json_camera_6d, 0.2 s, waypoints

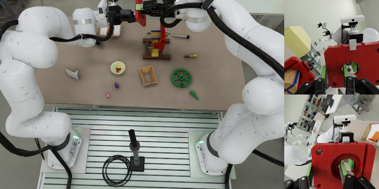R -12 -383 948, -95 -8 29, 29 -3 96, 57. L -5 -387 1025, 96 3 -29, -30 4 -95, 36. Camera 1076, 1 -38 -92
{"right": {"position": [-0.012, -0.383, 0.948], "rotation": [0.071, -0.996, -0.055, 0.294, -0.031, 0.955], "gripper": 0.057}, "left": {"position": [-0.005, -0.387, 1.025], "rotation": [0.013, -0.999, -0.046, -0.296, 0.040, -0.954], "gripper": 0.036}}

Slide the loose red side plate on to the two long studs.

{"right": {"position": [-0.013, -0.383, 0.948], "rotation": [0.070, -0.996, -0.057, 0.294, -0.034, 0.955], "gripper": 0.072}, "left": {"position": [-0.005, -0.387, 1.025], "rotation": [0.013, -0.999, -0.046, -0.296, 0.040, -0.954], "gripper": 0.000}}
